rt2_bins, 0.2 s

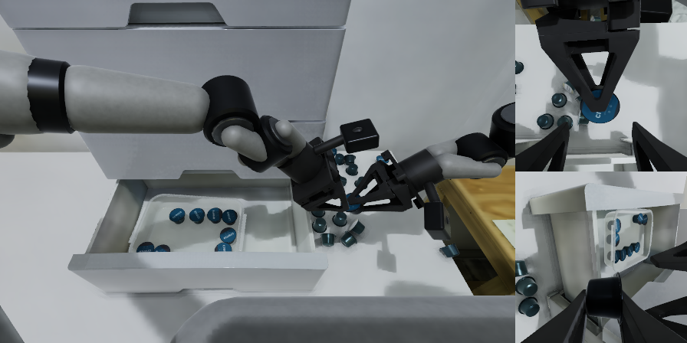R 343 -122 220, -7 75 -66, 0 66 75, 25. L 340 -80 248, -1 -70 -72, -100 1 0, 53. Base. Camera 64 61 589, 70 0 -72, 0 -100 0

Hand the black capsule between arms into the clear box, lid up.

0 128 128 128 128 128 128 192 130 128 129 127 128 131 103 128 128 128
